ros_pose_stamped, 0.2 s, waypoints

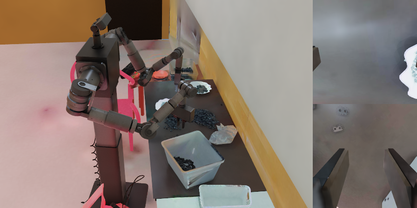R 495 -97 142, 1 8 -100, 85 -52 -4, 28. L 444 420 100, -5 0 -100, 0 -100 0, 80. Camera 499 -1560 1294, -9 82 -56, 99 10 0
right_pose: {position: {x: 0.4953, y: -0.0970, z: 0.1418}, orientation: {x: -0.872, y: -0.487, z: -0.025, w: 0.034}}
right_gripper: {position: 0.0281}
left_pose: {position: {x: 0.4439, y: 0.4202, z: 0.0998}, orientation: {x: -1.000, y: -0.002, z: 0.024, w: 0.001}}
left_gripper: {position: 0.0799}

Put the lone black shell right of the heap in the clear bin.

right_pose: {position: {x: 0.4535, y: -0.0133, z: 0.0615}, orientation: {x: -0.826, y: -0.564, z: -0.003, w: 0.012}}
right_gripper: {position: 0.0284}
left_pose: {position: {x: 0.4439, y: 0.4202, z: 0.0998}, orientation: {x: -1.000, y: -0.003, z: 0.024, w: 0.001}}
